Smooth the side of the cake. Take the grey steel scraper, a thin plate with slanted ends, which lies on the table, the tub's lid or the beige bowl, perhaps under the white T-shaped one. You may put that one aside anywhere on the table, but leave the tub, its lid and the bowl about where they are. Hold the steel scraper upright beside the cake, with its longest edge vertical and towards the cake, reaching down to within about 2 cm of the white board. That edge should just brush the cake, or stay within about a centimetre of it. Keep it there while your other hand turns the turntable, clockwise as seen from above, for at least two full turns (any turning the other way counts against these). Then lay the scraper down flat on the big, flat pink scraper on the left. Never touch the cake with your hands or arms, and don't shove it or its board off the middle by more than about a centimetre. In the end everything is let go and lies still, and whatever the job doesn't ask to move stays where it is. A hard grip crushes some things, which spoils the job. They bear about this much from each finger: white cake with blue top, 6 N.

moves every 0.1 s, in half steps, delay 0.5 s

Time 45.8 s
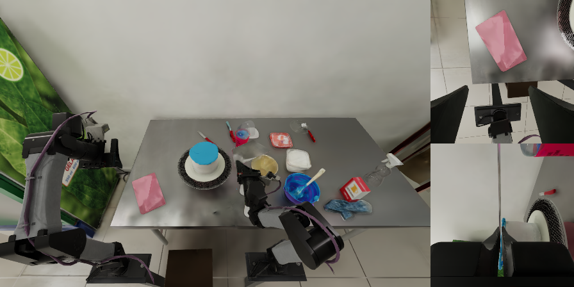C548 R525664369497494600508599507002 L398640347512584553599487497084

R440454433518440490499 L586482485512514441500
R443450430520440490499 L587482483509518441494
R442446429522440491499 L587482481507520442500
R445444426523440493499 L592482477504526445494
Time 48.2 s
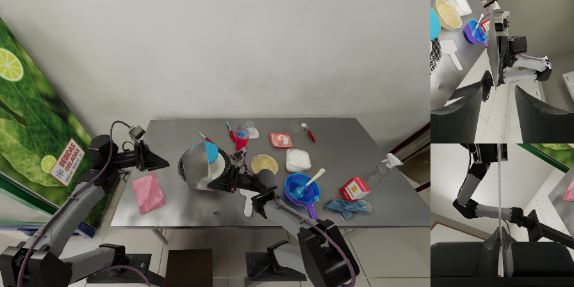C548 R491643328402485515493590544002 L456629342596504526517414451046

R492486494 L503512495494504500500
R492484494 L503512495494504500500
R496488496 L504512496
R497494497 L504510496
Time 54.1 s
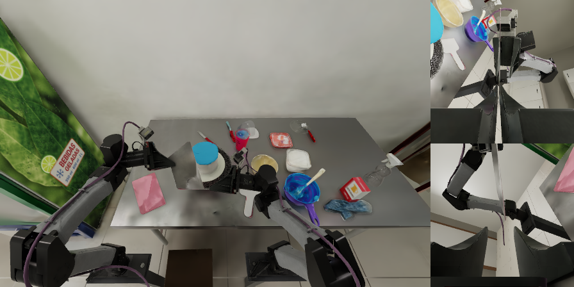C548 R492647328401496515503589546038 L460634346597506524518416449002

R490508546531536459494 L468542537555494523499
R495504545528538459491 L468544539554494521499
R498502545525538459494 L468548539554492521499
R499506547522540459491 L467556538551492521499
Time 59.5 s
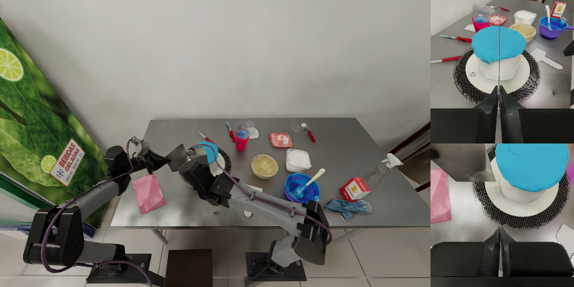C548 R481658348474553581595499531000 L447657367590504543543499410002

R554534521496458498500
R545534524497458500500
R537532526499456501500
R528536531497456500500
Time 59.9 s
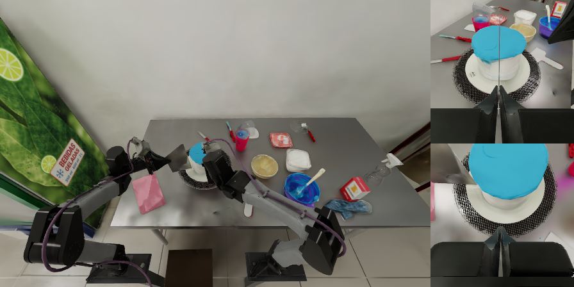C548 R493662357468553578592499538000 L447657367590504543543499410002

R522546537496454498500
R515548543494454500500
R509528551500454503500
R502508560505454506500
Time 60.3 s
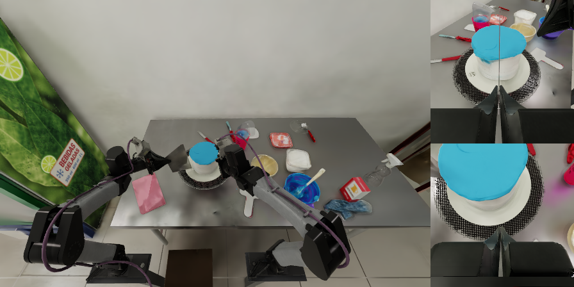C548 R504665365459554574587498549000 L447657367590504543543498410002

R499506562507456507500
R495510561504456507500
R493514558503456506500
R483514556503456506500
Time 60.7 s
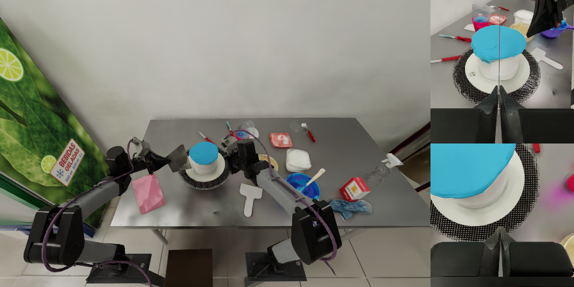C548 R511674373450558564578500562000 L447657367590504543543498410002

R476510557504458507500
R467508556504458507500
R463508557504460507500
R459512556504462507500
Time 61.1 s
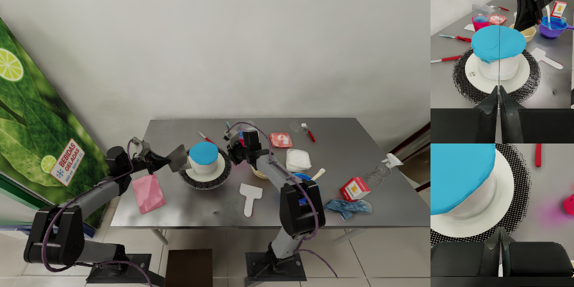C548 R512677386439557555567500575000 L447657367590504543543498410002

R456516553504462507500
R452524546504462507500
R448528544504464507500
R462532521502472509500
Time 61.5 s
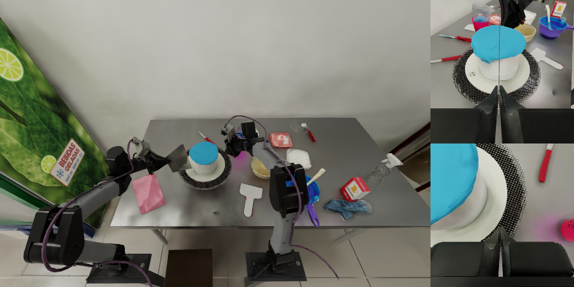C548 R509680397430558542552501585000 L447657367590504543543498410002

R473534500502482509500
R500530473500496508500
R521534457498506507500
R542526424491516505500
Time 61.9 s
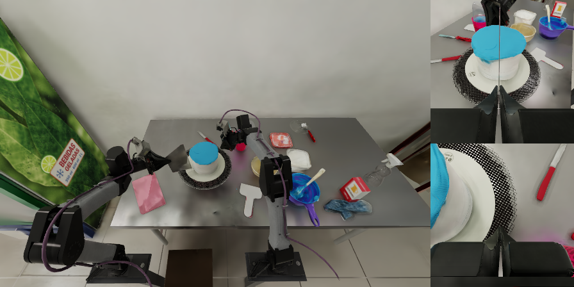C548 R503684408424558531539501592000 L447657367590504543543498410002

R555526405481526503500
R550526406477528504500
R538526401477530504500
R530524395480532505500
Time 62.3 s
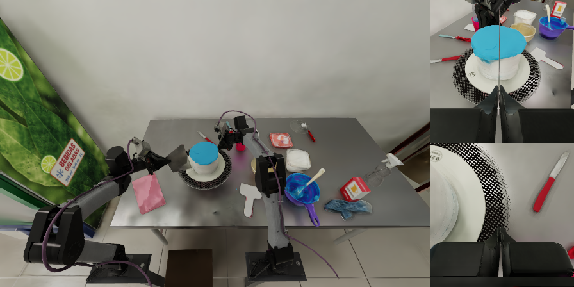C548 R500688412421554530533495594000 L447657367590504543543498410002

R524524395478530506500
R511524393478530506500
R500524392481530506500
R494522395483528505500
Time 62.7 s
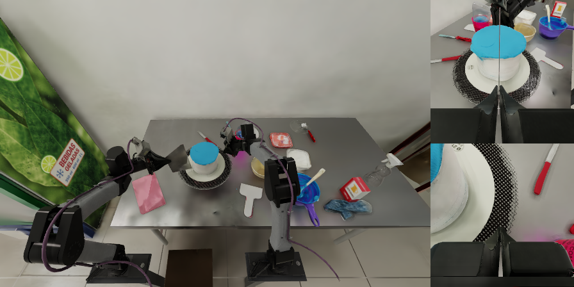C548 R509688403426552541544492589000 L447657367590504543543498410002

R483522394484530506500
R473522395486532505500
R474522402486530505500
R468522408486532505500
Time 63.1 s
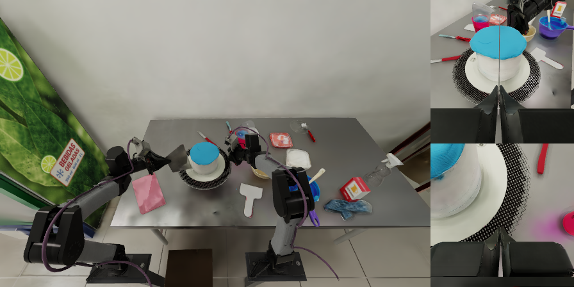C548 R513688391433552552558494581000 L447657367590504543543498410002

R466522415488536505500
R470522425490536504500
R465524432490540504500
R462524440491544502500
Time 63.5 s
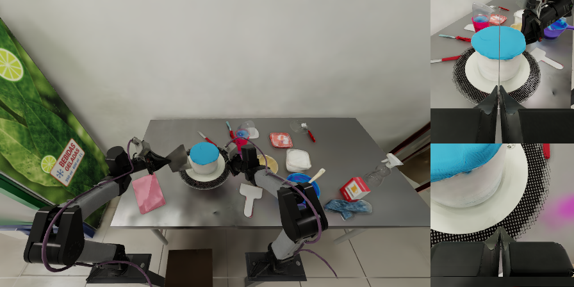C548 R510688377441553561569495572000 L447657367590504543543498410002

R472526450493544501500
R468526459493544501500
R465528470494548500500
R463528480494544500500
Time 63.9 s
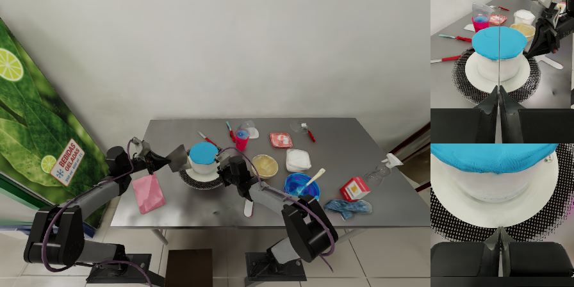C548 R501688365447553566577497564000 L447657367590504543543498410002

R457530488494544500500
R452530495493544498500
R452532497493540498500
R456514505494536500500
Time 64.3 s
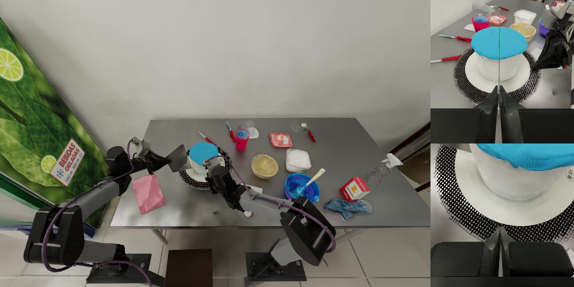C548 R490688357458553574586498551000 L447657367590504543543498410002

R463502506494532500500
R464492508496528501500
R463486509500524506500
R475484509502518509500
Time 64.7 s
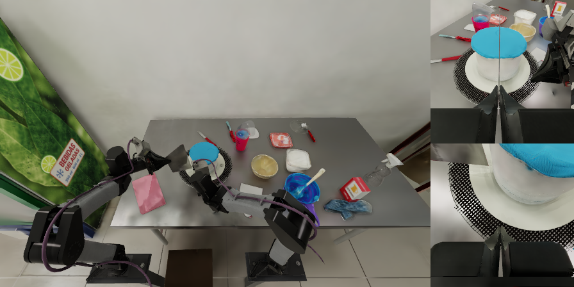C548 R478688356473552581594497534000 L447657367590504543543498410002

R485482513504518507500
R491484514501516504500
R489486512500514503500
R490490509500510503500
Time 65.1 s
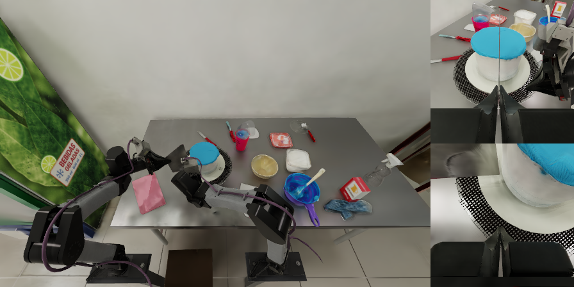C548 R471688357486556582598495520000 L447657367590504543543498410002

R491492508501510501500
R493494507501508501500
R493494507500508500500
R494496505500508500500
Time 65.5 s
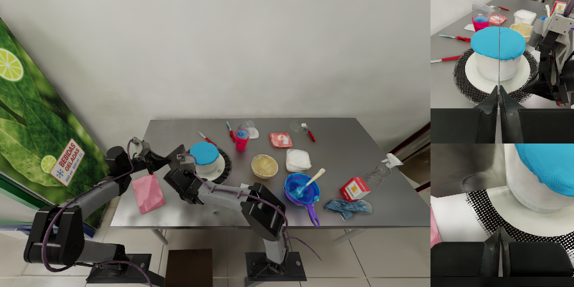C548 R467685360491555583599497513000 L447657367590504543543498410002

R496498504501508501500
R501502501501506501500
R503506500
R504506499
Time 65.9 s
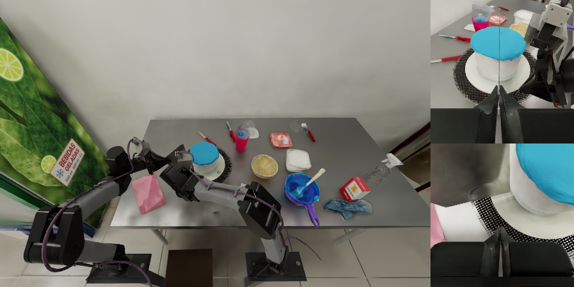C548 R465682361493555584599497510000 L447657367590504543543498410002

R504506499
R504506499
R504506499
R501506499
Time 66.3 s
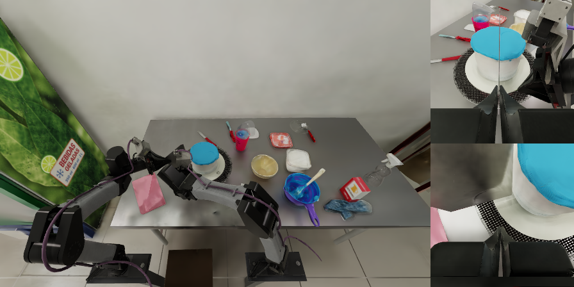C548 R464681362494554584600498508000 L447657367590504543543498410002

R501504499
hold
hold
hold
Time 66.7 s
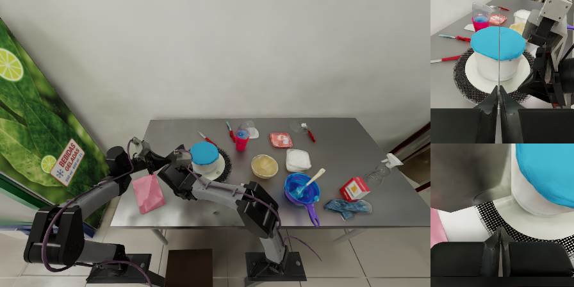C548 R464681362495554584600498507000 L447657367590504543543498410002

R525496486500490500500
R551492470500478500500
R567486461499472499500
R574466469500466500500
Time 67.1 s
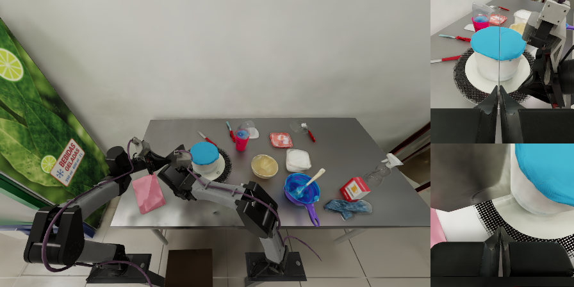C548 R464682362496554584600498507000 L447657367590504543543498410002

R579466480500464503500
R583482485499466499500
R581494492497462497500
R577496496497458497500
R574496498499458499500
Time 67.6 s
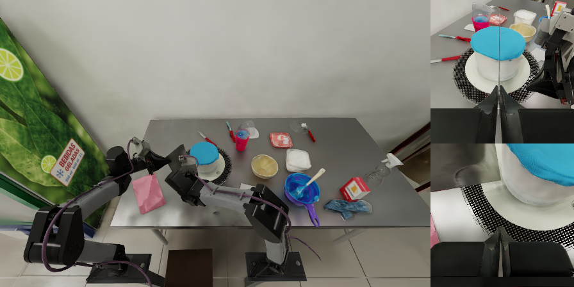C548 R471684357489554583599497514000 L447657367590504543543498410002

R568492507500456500500
R563494513500452500500
R556494514500454500500
R548494521501450501500
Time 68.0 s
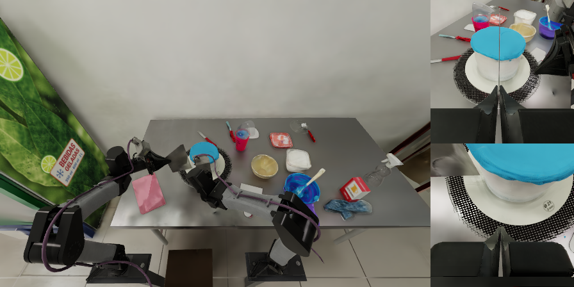C548 R484681356478554581596498527000 L447657367590504543543498410002

R542492529503448503500
R537492529503450503500
R523490538504448504500
R514490552504446504500
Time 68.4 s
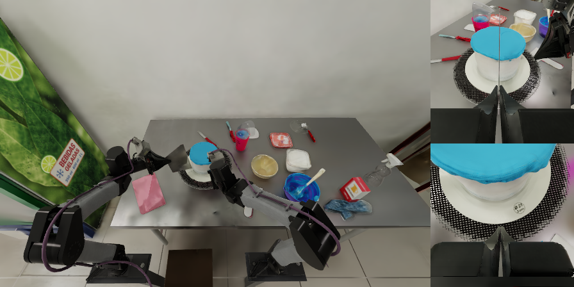C548 R498681360469556577592498539000 L447657367590504543543498410002

R511486554505448506500
R504484558505448506500
R495480563508448506500
R492478563510452508500
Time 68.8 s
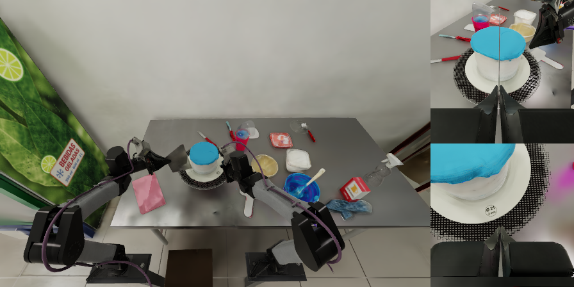C548 R509682368458557570585499552000 L447657367590504543543498410002

R485478564510452508500
R478478568510452508500
R474478567511454509500
R467484565511456509500
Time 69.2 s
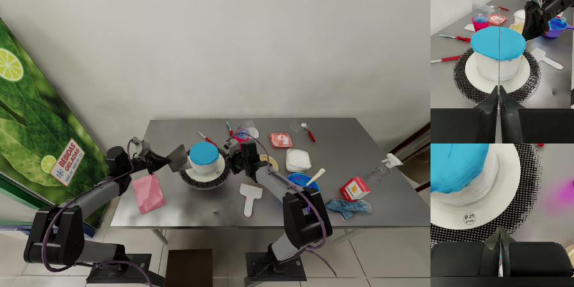C548 R513683379446559560575501567000 L447657367590504543543498410002

R461486564511456509500
R460486560511458509500
R452496554511458509500
R442500552509458510500
